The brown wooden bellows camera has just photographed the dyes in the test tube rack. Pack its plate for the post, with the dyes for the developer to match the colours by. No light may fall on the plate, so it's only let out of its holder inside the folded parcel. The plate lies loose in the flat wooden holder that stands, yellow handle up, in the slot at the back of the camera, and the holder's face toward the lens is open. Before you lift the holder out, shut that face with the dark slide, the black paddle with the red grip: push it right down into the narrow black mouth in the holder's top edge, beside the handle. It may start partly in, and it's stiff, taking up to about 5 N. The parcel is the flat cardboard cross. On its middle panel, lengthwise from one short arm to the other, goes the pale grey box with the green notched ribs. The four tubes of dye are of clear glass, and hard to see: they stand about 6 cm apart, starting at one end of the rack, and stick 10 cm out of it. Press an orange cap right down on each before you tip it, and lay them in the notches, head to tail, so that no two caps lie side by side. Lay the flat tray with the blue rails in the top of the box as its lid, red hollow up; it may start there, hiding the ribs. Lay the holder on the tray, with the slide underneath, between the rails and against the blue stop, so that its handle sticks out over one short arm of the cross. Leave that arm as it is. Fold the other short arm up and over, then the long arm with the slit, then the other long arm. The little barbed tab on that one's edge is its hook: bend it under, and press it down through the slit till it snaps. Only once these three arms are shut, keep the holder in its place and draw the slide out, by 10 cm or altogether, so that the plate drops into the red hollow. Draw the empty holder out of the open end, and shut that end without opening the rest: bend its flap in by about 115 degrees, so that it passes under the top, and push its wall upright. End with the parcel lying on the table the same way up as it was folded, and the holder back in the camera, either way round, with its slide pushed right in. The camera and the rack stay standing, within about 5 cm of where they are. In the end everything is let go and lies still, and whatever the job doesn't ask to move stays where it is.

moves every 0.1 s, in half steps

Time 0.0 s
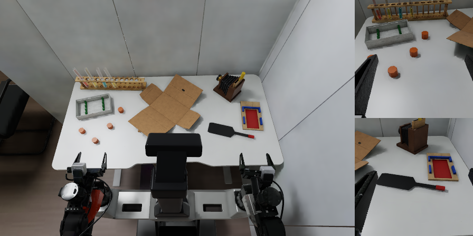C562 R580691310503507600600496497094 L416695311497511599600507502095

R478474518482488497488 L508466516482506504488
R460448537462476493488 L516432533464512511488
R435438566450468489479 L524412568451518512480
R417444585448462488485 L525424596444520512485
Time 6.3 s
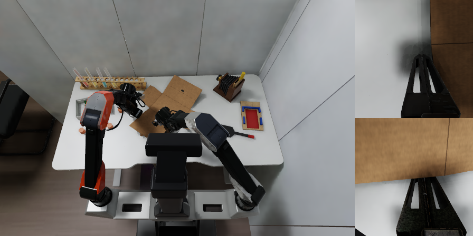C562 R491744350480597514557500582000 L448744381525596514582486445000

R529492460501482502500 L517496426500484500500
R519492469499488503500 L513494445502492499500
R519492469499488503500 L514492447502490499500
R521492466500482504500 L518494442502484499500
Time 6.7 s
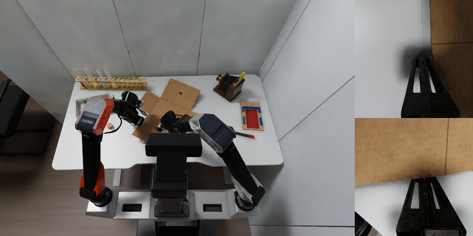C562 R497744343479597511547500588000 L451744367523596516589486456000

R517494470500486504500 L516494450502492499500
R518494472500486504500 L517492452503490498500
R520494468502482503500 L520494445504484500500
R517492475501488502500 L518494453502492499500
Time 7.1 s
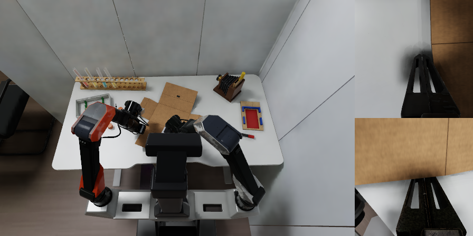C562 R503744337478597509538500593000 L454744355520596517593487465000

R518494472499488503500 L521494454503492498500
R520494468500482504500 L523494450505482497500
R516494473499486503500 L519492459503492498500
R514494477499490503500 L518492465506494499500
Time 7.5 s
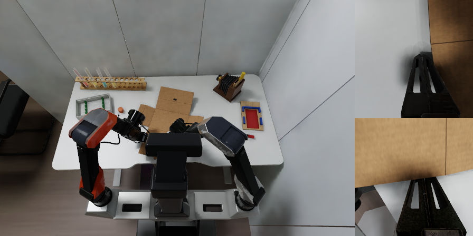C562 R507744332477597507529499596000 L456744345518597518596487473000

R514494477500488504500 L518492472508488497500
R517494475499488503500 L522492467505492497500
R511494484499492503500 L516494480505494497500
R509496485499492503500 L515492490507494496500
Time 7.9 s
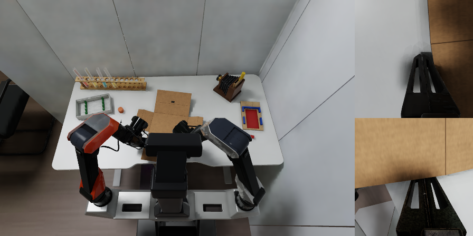C562 R510743329476597506522499597000 L458745337516597519597487479000

R508498486498492504500 L513492494507494496500
R508498486497494502500 L512492497506496499500
R507496489 L513492501506494499500
R507496489498494501500 L513494501507494496500
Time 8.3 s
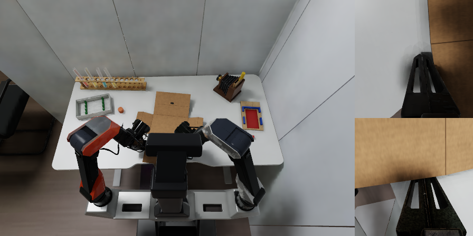C562 R511743328476597505520500598000 L460744334515597519598488482000

R504498491 L509494506507498496500
R504498491 L509494506508498497500
R505498490498496501500 L510492505508494497500
R505498490 L510492505505496497500
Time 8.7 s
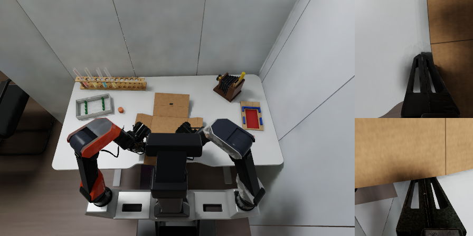C562 R512743326476597505517499599000 L461744331515597520598488484000

R502498492 L507492512505498497500
R501498494 L506494517507498496500
R500498496 L506494517507498496500
R500498496 L506494517507498496500
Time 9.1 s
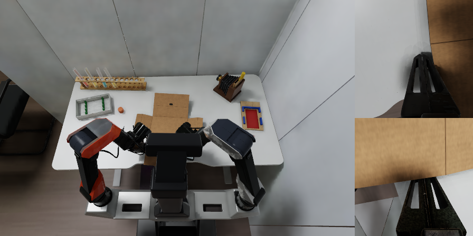C562 R513743326475597505516499599000 L461744331515597520598488484000

R501498494 L506494517505496497500
R500498496 L505494516505498497500
R498500497 L503496512
L503496508
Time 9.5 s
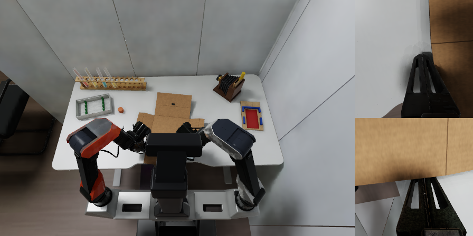C562 R513743326475597504516500599000 L461744332516596522598487485000

L502498503
hold
hold
hold
hold
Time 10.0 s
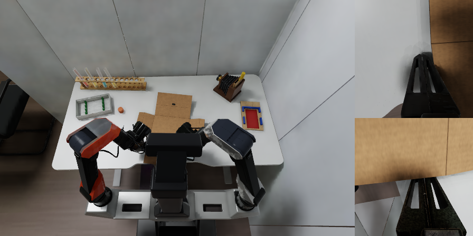C562 R513743326475597504516500599000 L461744333516596522598487485000

R518490496 L481492503
R539482494 L461484506
R559450508502512499514 L445450513498486501514
R574428520500524496506 L433424518494472506506
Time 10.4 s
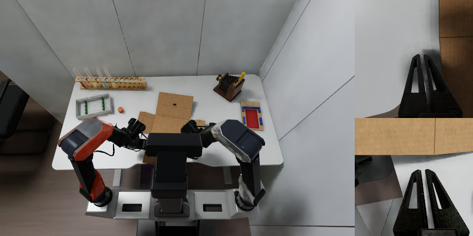C562 R517736326472596505518500598005 L456738334516596521598486488005

R595450542501542497500 L422440537493452504500
R614484561501556497500 L406472554492436503500
R630510565500564496506 L391498552487430506506
R633512561498564497506 L389508549483430506507
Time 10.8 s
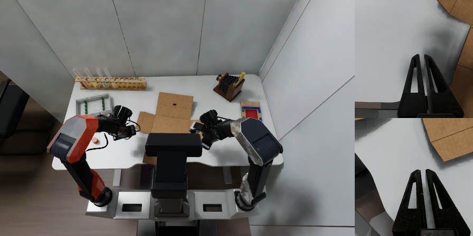C562 R536731339473595518551498586005 L441730346508597523595485529006

R629510558499564498506 L392508549485430507508
R629508558499564498500 L389510549485430507505
R628510557499564498505 L389512546484430508507
R628512557499564498500 L389512546484430505505
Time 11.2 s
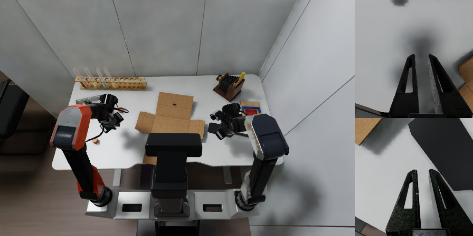C562 R558731353481593530581498558012 L422729358498598519570488570015

R626512558500562500505 L393512544484432505507
R626510558500562500500 L392512542484430505505
R625510556501562502506 L393514544485430507507
R625512556503562501500 L393514544485432507505
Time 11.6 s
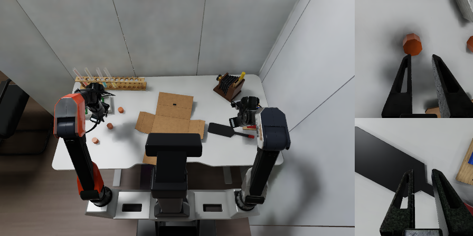C562 R580731367491591541598500521018 L404728369489599511530493595023

R615512548501558502500 L395516543484432505507
R604512541500550500500 L395518543486432504505
R564512516497530499500 L400520539487438506506
R529512494494512499500 L406522535487442506500
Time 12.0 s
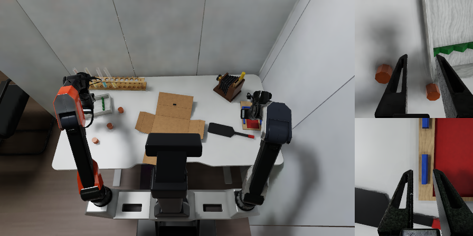C562 R594731376501589546600501496019 L386727380485599502485496599030

R511510484493506497500 L441524516488466503500
R510510482492504498500 L470526498489486502500
R508510483492504498500 L488522484488496500500
R508510483492504498500 L494514483489498502500
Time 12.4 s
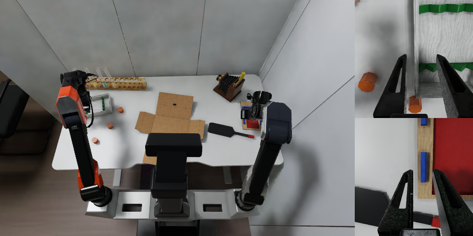C562 R595731375501590544600501495019 L382730383484599498475498597031

R507506489 L494508483491498501500
R505504492 L494506483492498503500
R504502495 L495506484494498501500
R502502496 L495504489
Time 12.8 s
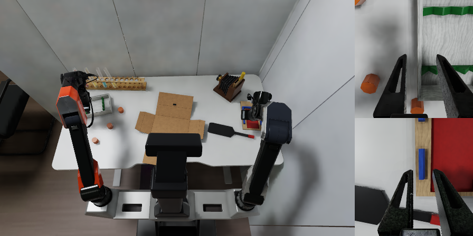C562 R595732375502590543600500494019 L381730382484599496475500597031

L496502493
L497500495
hold
hold
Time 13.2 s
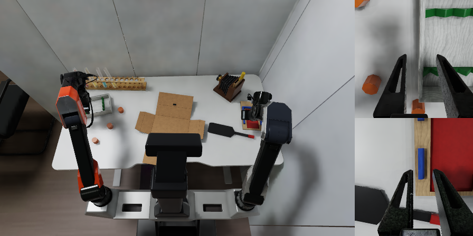C562 R595732374502590543600500494019 L381730381484599495475501597031

hold
hold
L498522501
L497538502
L496542498
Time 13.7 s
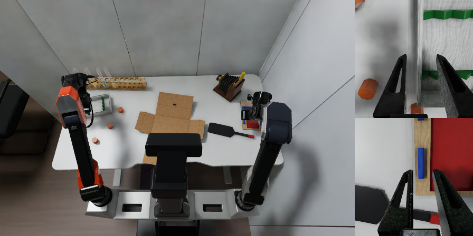C562 R595732374502590543600500494019 L381734382483599496475499597031

L496536498
L499522498
L499518498
L497520499
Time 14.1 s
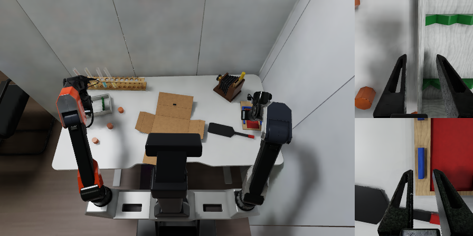C562 R595732374502590543600500494019 L380738381484599496474500597031

L497520499
L497520499
L499520498
L498520497
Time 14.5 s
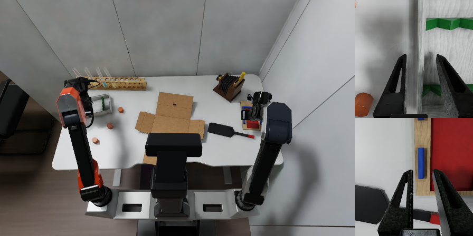C562 R595732374502590543600500494019 L380741381483599496474499597031

L499514498
L499508498
L500506500
L500504500
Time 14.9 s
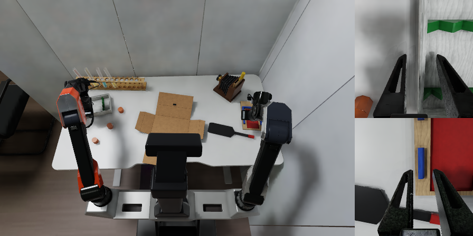C562 R595732374502590543600500494019 L379742381484599496474500597031

hold
hold
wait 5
L500504500
L499508498
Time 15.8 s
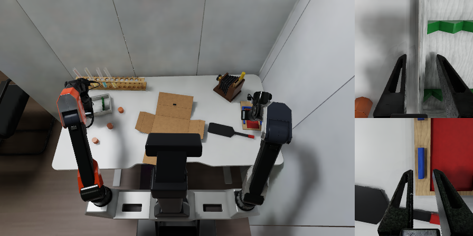C562 R595732374502590543600500494019 L379743381484599496474500597031

L499506498500500500468
L501502497498500501468
L500500500500500500482
L501500502500500500495
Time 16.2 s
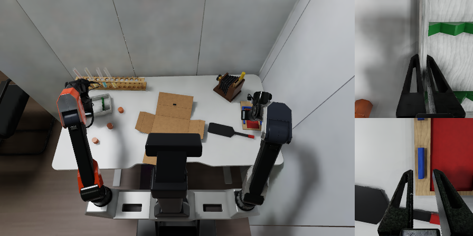C562 R595732374502590543600500494019 L379744381483599496474500597006

L501500502500500500495
L500500500500500500495
L510464496
L517428497499502498495
L556418488500508500495
L591418490508512502495
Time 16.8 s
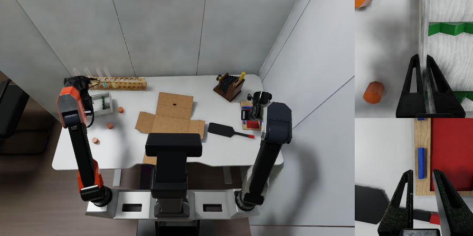C562 R595732374502590543600500494019 L385735378484598493476503597006

L623434477504516500495
L631446472504516500495
L630460470504516500495
L632466469504516500495
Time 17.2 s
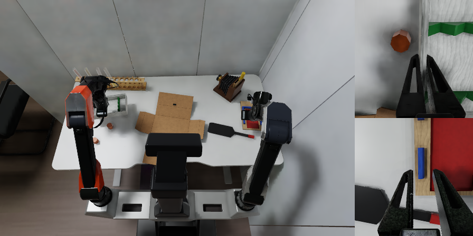C562 R595732374502590543600500494019 L409728372484599494484504599006

L630474470504516500495
L632478469504518500495
L631484468502518499495
L632488466502518499495
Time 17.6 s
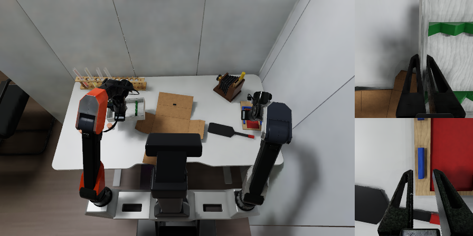C562 R595732374502590543600500494019 L433726365484599495492503600006

L631492465502518499495
L631494465503518501495
L632498466503518501495
L634504465502520499495
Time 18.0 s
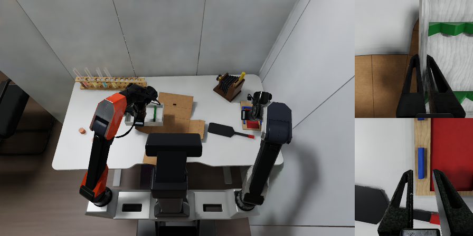C562 R595732374502590543600500494019 L458726358483599498502503600006

L632514466502518499495
L631520465501518502495
L629526464501518502495
L627534465500516500495
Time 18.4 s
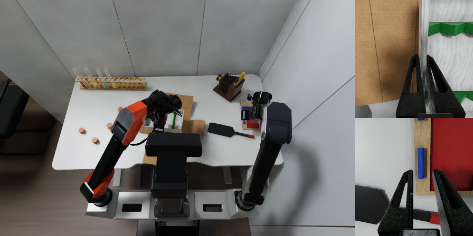C562 R595732374502590543600500494019 L479728353483598500510501599006

L588538478500512500495
L551542491500510500495
L512536504
L496526512
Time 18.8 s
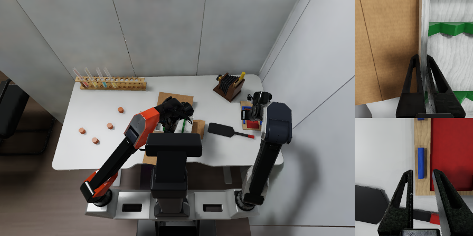C562 R595732374502590543600500494019 L491736350482598501517503599006

L492510510
L493498504
L500490504
L503488505
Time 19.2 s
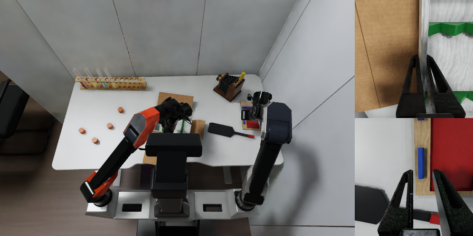C562 R595732374502590543600500494019 L490738351481598500516503599006

L502490503
L502490503
L502492503
hold
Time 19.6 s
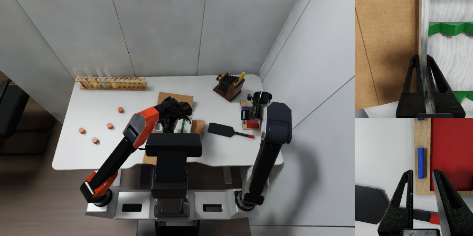C562 R595732374502590543600500494019 L490737351482598501516502599006

hold
hold
L489506502503500501495
L481512503
L475512502
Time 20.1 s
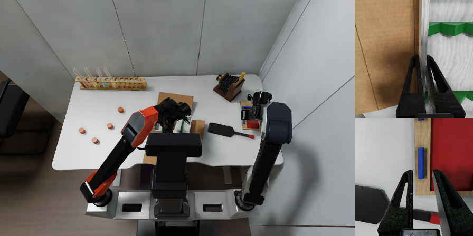C562 R595732374502590543600500494019 L488738351482598502517501599006

L478508502
L483506503501498502495
L491508501
L497512499
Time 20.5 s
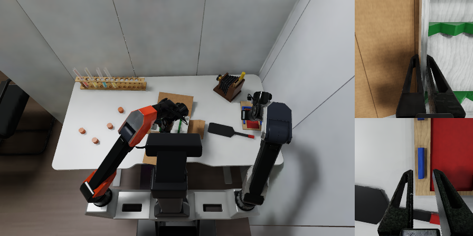C562 R595732374502590543600500494019 L486740352482598503516500599006

L500516500
L497518499
L497512499
L496508498
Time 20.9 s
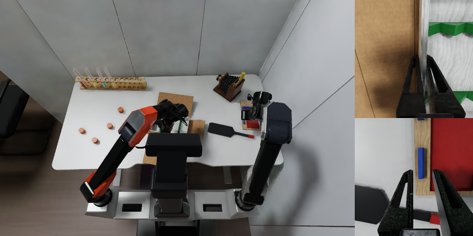C562 R595732374502590543600500494019 L486742352482598503516500599006

L497506499
L500504500
hold
L497506499
L497504499
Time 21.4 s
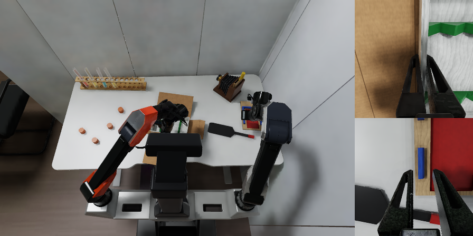C562 R595732374502590543600500494019 L486742352482598503516500599006

hold
L500500500500500500521
L500500500500500500521
L500500500500500500515
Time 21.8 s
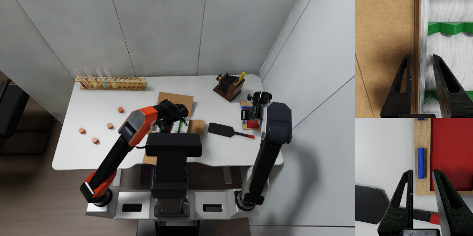C562 R595732374502590543600500494019 L486742352482598503516500599024

hold
L502462499
L503426501500502500500
L480416517497522483500
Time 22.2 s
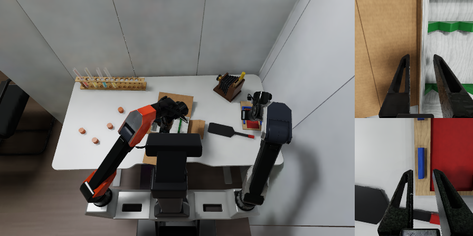C562 R595732374502590543600500494019 L485735352482598502521502598025

L452426528490540469500
L419446537494544464505
L411462542504546462505
L414476535513546464506
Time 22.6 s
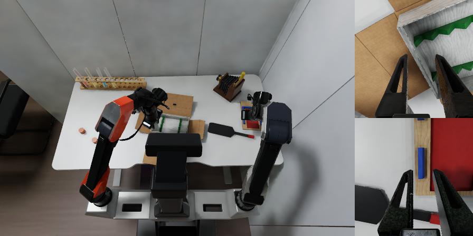C562 R595732374502590543600500494019 L473728359508600501556495583030

L414482533516546466500
L416488532523546469500
L419494532529546470500
L419498529532544475505
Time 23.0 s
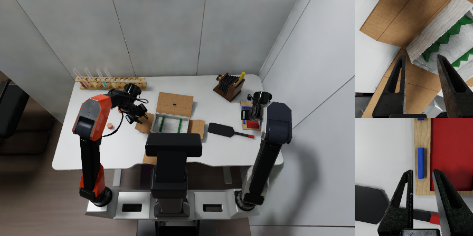C562 R595732374502590543600500494019 L460727365529595508577471556032

L420500531534542479505
L425504531540540484505
L426508530546538490500
L431510525548536494500
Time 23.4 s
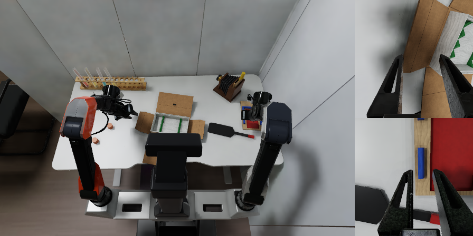C562 R595732374502590543600500494019 L444728372547585525586450510038

L431510525549534495500
L432516524551534499500
L432520524553532502500
L436528522551530506506
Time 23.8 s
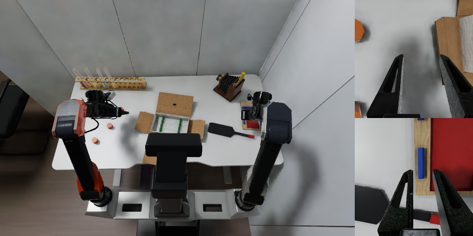C562 R595732374502590543600500494019 L432729378556571543583456466040

L435534520550528509506
L437540520550528511505
L439544519552526515500
L443546519548522517500
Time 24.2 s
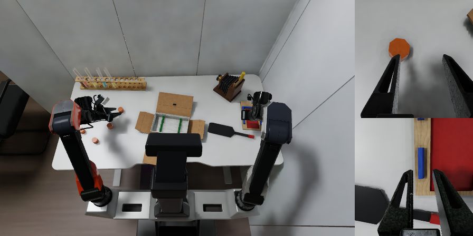C562 R595732374502590543600500494019 L420734384560557557575486436045

L447548514544518517500
L470534505522510509500
L488522496
L502508496
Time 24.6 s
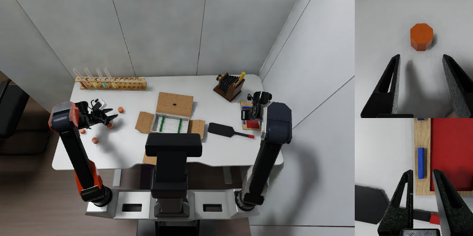C562 R595732374502590543600500494019 L414740385559552561572500431045

L504500500
L504498500
L504498500
hold
L514510510
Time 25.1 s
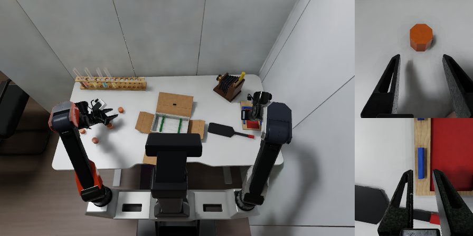C562 R595732374502590543600500494019 L414740385560552561572500430045

L520518521
L525522522
L516518514
L512514511
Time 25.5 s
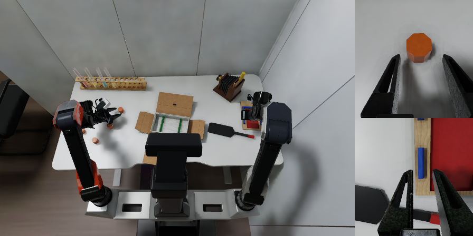C562 R595732374502590543600500494019 L419742388560552561571499430045

L509512514
L510512512
L510512512
L509512511
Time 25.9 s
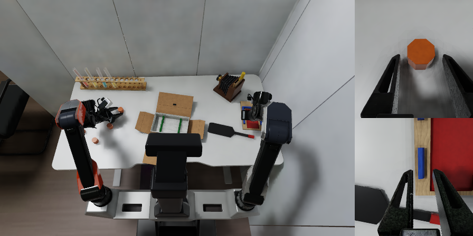C562 R595732374502590543600500494019 L420744390560552561571499430045

L509510511
L509510511
L507508507
L502506503
